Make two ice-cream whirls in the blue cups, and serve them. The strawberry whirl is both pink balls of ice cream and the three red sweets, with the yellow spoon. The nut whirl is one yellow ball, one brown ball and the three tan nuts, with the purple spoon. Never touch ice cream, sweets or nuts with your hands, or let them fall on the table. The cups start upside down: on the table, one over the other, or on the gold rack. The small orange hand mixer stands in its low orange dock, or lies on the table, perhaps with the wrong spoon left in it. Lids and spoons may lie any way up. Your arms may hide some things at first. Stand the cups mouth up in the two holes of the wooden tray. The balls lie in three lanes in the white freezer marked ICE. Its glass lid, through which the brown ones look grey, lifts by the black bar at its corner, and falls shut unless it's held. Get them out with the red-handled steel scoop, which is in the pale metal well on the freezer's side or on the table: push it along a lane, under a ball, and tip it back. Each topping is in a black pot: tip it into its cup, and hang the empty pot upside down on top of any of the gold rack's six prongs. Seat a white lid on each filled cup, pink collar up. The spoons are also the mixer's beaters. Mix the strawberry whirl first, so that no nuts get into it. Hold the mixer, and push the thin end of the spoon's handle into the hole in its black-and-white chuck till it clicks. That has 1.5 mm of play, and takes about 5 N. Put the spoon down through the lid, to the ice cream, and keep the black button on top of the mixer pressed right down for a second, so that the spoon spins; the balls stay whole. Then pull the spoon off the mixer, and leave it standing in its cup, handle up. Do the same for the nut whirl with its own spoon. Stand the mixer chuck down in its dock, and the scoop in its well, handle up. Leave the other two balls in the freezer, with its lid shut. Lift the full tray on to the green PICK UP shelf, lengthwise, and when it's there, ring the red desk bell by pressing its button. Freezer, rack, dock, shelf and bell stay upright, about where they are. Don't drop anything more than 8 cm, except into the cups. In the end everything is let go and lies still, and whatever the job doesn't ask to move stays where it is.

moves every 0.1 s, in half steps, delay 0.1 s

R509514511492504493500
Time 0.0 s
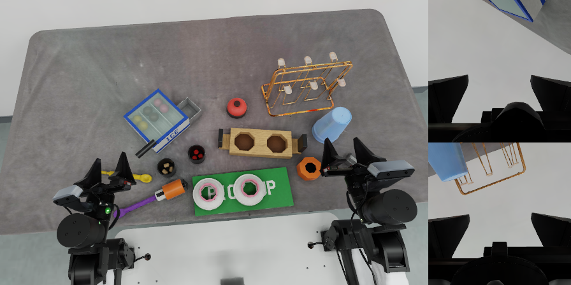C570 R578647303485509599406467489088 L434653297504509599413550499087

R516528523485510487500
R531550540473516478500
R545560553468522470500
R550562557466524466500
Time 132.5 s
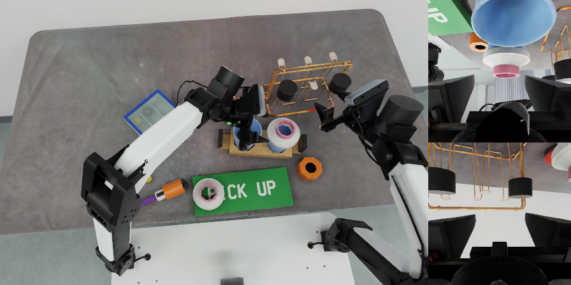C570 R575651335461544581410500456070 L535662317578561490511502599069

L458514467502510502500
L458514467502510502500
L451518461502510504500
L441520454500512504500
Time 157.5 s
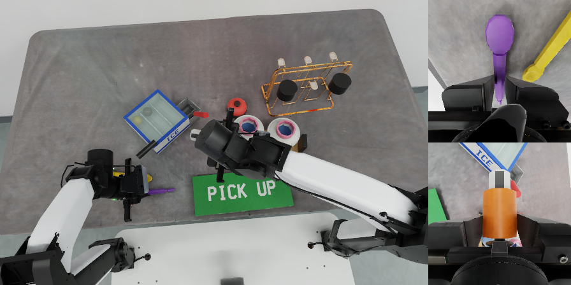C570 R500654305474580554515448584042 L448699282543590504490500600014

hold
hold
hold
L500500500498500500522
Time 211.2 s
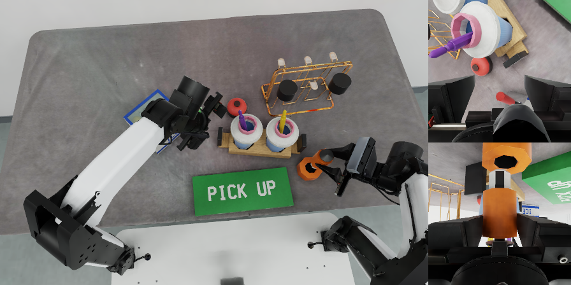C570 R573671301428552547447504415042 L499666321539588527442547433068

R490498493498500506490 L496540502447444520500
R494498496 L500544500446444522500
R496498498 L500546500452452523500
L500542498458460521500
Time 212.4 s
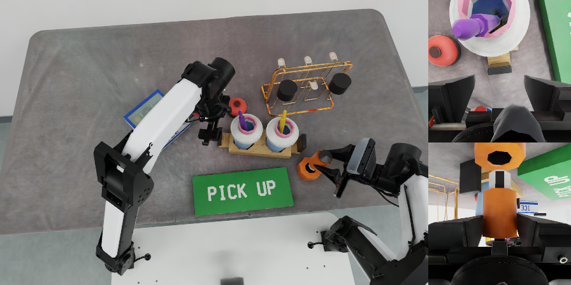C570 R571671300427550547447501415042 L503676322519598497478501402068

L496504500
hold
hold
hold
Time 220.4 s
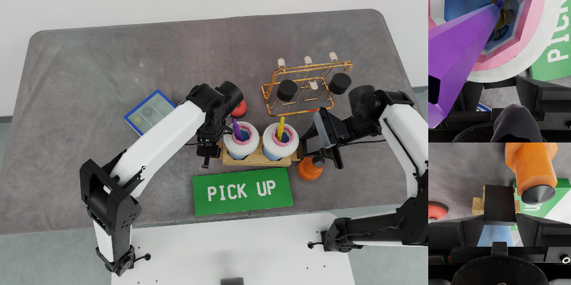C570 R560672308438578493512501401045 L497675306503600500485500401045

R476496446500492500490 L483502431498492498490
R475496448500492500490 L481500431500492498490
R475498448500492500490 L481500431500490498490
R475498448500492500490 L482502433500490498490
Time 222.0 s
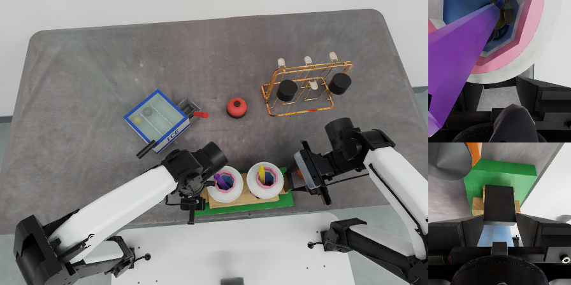C570 R549676285439578485524500403045 L487680276503600500498500400045

R500514500 L506516502
R500510502 L506512502
L506506502
L506502502
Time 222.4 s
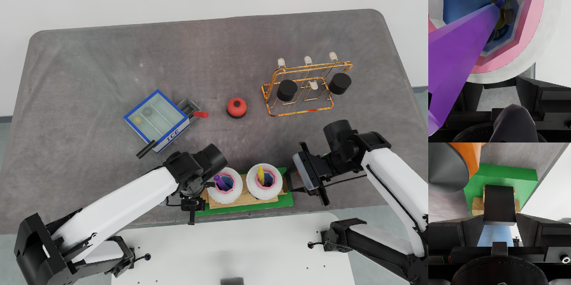C570 R549679285439578485524500403045 L487682276503600500498500400045

L506500502
L506500502
L506502502
L506500502
L504500502
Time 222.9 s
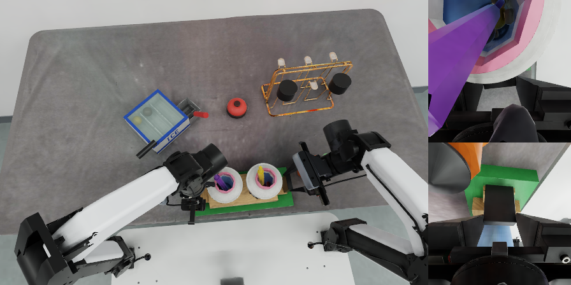C570 R549679285439578485524500403045 L487682276503600500498500400045

hold
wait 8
R500498498500500502517 L502500500500498498518
R500498498500500502517 L502500500500498498518
R502502500500500498513 L496500498500498502514
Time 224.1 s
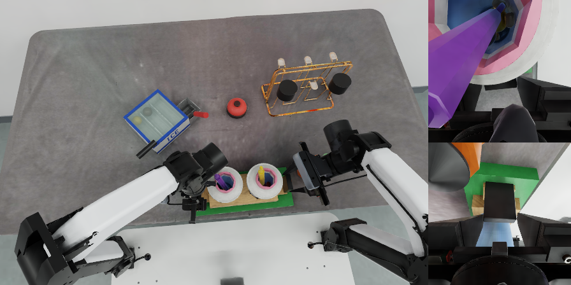C570 R548678285437576485524501403054 L489682277507600501497501400054

R512510503503500492500 L480504493497498510500
R512510505503500490500 L480504493497498510500
R508508505502500494500 L486504497498498506500
R506506502 L492504497
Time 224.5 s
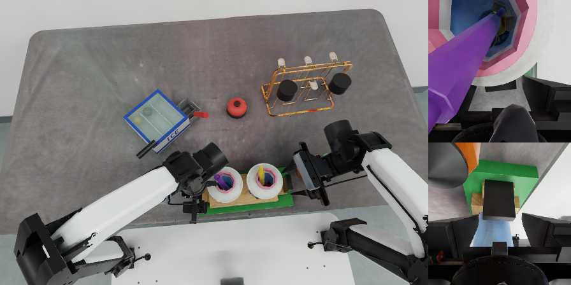C570 R549678285438577485525501403061 L489682277506600501497501400062

R516484505 L496482498
R530466508 L496462500
R518452531500502496500 L496450500
R501450552498504494500 L494448498
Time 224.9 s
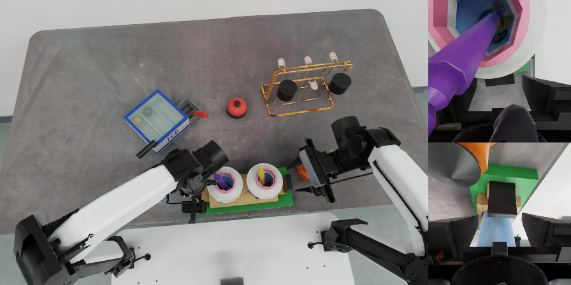C570 R552674288439578487523502403061 L488677277505600500497500400062

R482462563499506492500 L494468498
R472478560497508490500 L496488498
R468484564499508490500
R479490545500506494500
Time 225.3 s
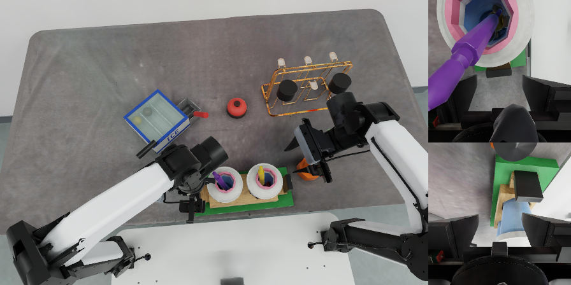C570 R548668299442581488521501402061 L488672276505600500497500400062

R477494545500506494500
R468494554499508492500
R461494568501508492500
R475498546500508494500
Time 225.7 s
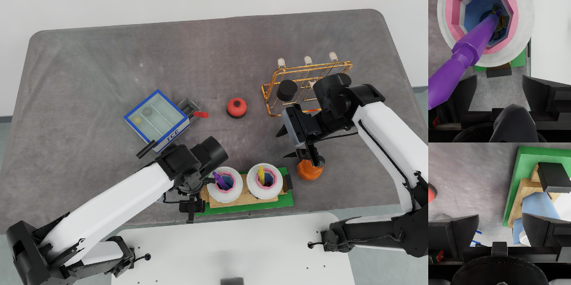C570 R543666309446583490518500402061 L488672276505600500497500400062

R475500544500508494500
R466500556501508492500
R460502565503508492500
R473502544502506494500
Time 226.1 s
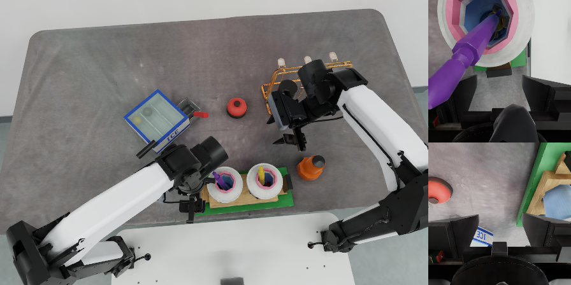C570 R537666319449586493514499401061 L488672276505600500497500400062

R475502546500506494500
R470504558501506492500
R464510566501508492500
R477508543500506494500
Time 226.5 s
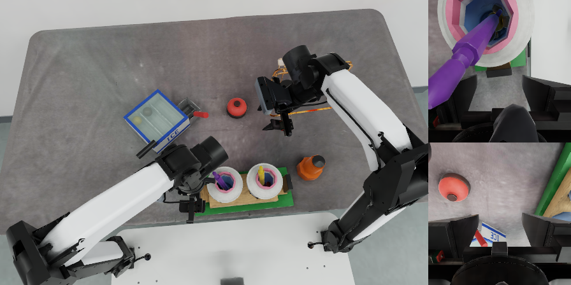C570 R531666330452588496510501401061 L488672276505600500497500400062

R477514541498506494460
R468520552501506492460
R462530562501508492460
R475522540500506494472
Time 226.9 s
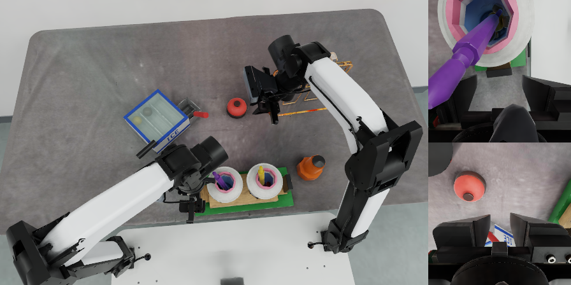C570 R525669339456590497507500400021 L488672276505600500497500400062

R480524535500506496486
R477528537500504496500
R476532536500504494500
R480528531500504494500
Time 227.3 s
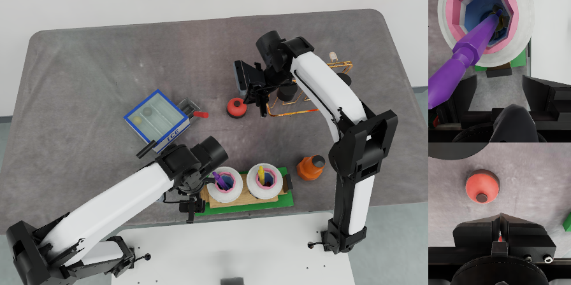C570 R521674346459591499504500400000 L488672276505600500497500400062

R484520525
R489520521500504498500
R491518515
R491516513
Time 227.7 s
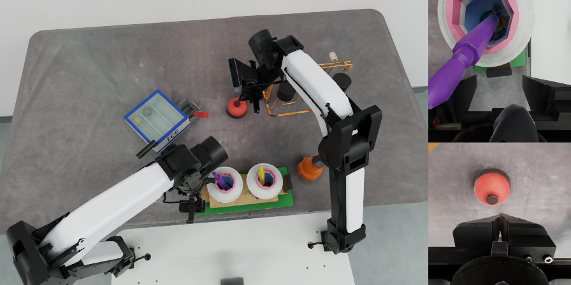C570 R519677351461592500502501400000 L488672276505600500497500400062

R489514513500502498500
R491516513
R491516511
R493514512500502498500
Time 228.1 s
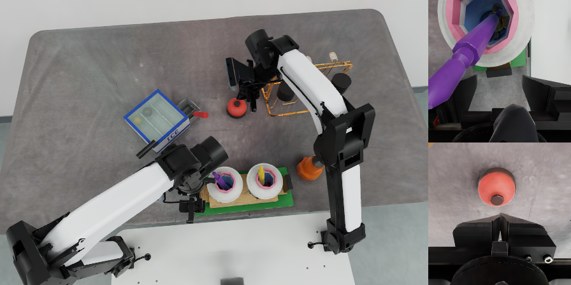C570 R517679353461592500501501400000 L488672276505600500497500400062

R495510508
R496508504
R498506502
R498506502
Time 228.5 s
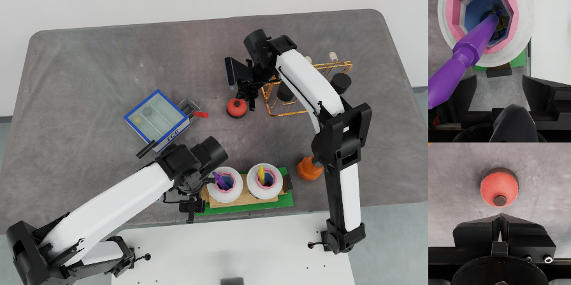C570 R517680354462592501500501400000 L488672276505600500497500400062

R498506502
R498506502
R498506502
hold
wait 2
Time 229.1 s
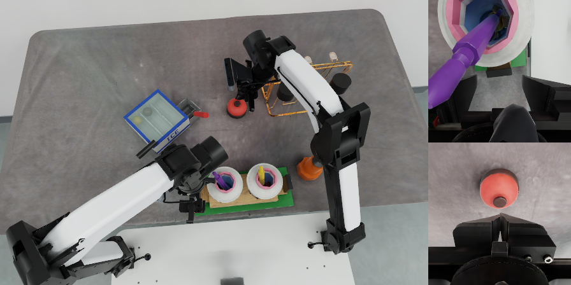C570 R517681354462593500500501400000 L488672276505600500497500400062

hold
R498512500
R498522500
R500524500
R500520502
R500518502
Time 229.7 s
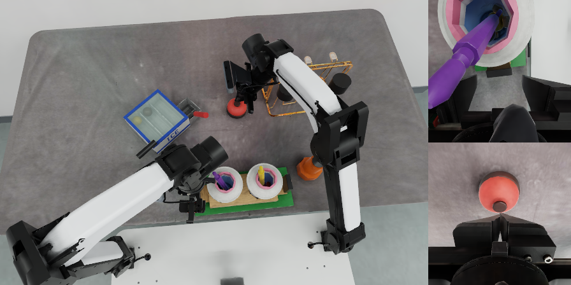C570 R516684354462593500500501400000 L488672276505600500497500400062

R500518500
R502518500
R500518500
R500516500
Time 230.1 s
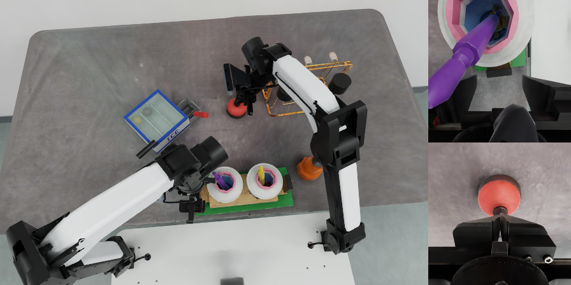C570 R516687354462593501500501400000 L488672276505600500497500400062

R502512500
R502510498
R504510498
R504510498
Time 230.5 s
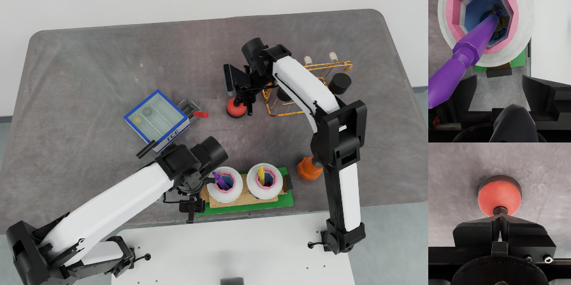C570 R516687354461592501500502400000 L488672276505600500497500400062

R504510498
R504510498
R504510498
R504510498
R502510498
R504510498
R504490498
R504472498
R504446498498500498540
R502426496500500500540
R503434492498500500538
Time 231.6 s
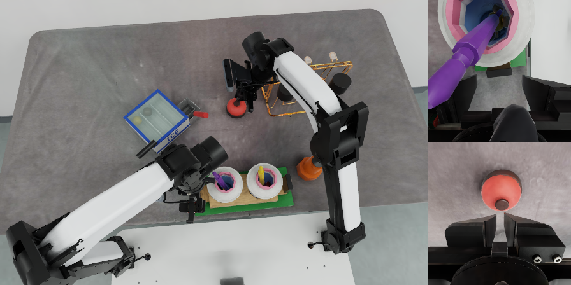C570 R516681355462592502500502400021 L488672276505600500497500400062

R503446492496500498518
R503470492496500498506
R503492490
R502500494
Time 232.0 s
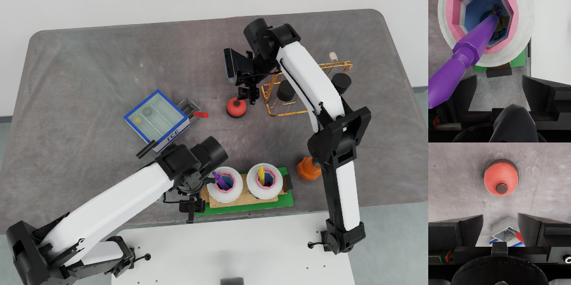C570 R516672354462593501500502400049 L488672276505600500497500400062

hold
hold
hold
hold
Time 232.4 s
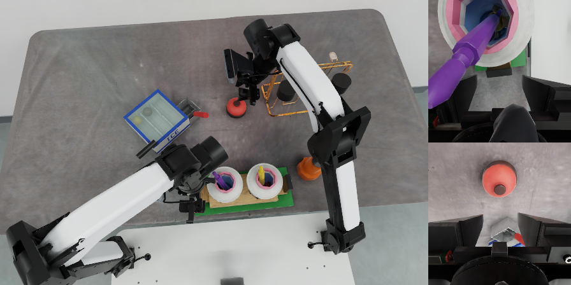C570 R516672354463593501500501400049 L488672276505600500497500400062

hold
hold
hold
hold
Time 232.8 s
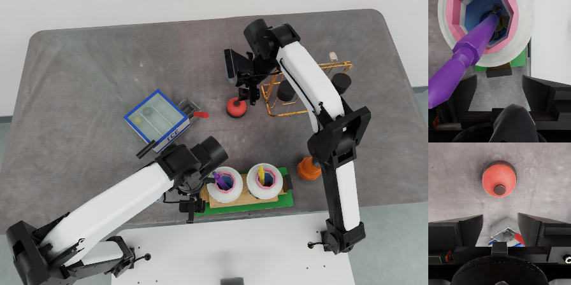C570 R516672354463593501500501400049 L488672276505600500497500400062

hold
hold
hold
hold
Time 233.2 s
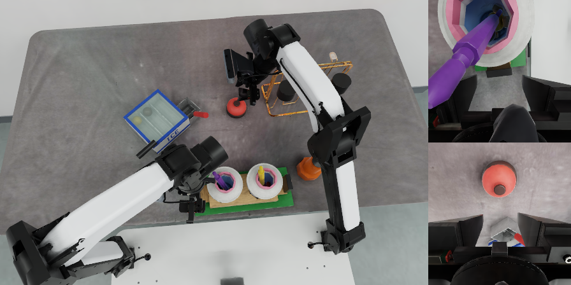C570 R516672354463593501500501400049 L488672276505600500497500400062

done
